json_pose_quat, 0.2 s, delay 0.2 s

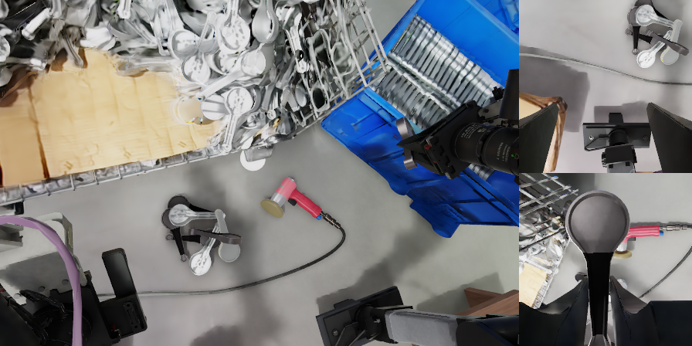R 355 -275 395, 41 -10 -91, -82 -46 -32, 19. L 272 263 417, 46 0 -89, -1 -100 -1, 87. Camera 315 114 873, 12 -23 -97, -28 -94 19
{"right": {"position": [0.355, -0.275, 0.395], "rotation": [0.067, -0.831, 0.513, -0.206], "gripper": 0.019}, "left": {"position": [0.272, 0.263, 0.417], "rotation": [0.002, -0.972, 0.004, -0.235], "gripper": 0.087}}

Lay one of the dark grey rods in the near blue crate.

{"right": {"position": [0.374, -0.350, 0.382], "rotation": [0.011, -0.844, 0.487, -0.225], "gripper": 0.000}}
